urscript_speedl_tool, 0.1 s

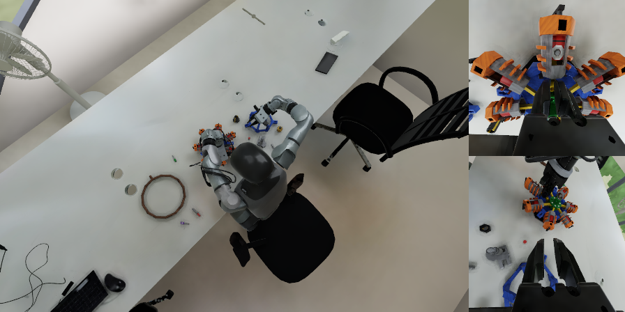R 74 1088 521, -70 63 -32, -64 -38 67, 13. L -91 1178 400, -3 100 -8, -94 -5 -34, 7. Camera 1235, -1 95 30, 100 1 0

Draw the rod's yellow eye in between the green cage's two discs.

speedl(in_tool([0.000, 0.000, 0.000, 0.00, 0.00, 0.00]), a=5) # right
rq_move(212) # right
speedl(in_tool([0.006, -0.003, 0.000, 0.09, -0.13, -0.03]), a=5) # left
rq_move(255) # left
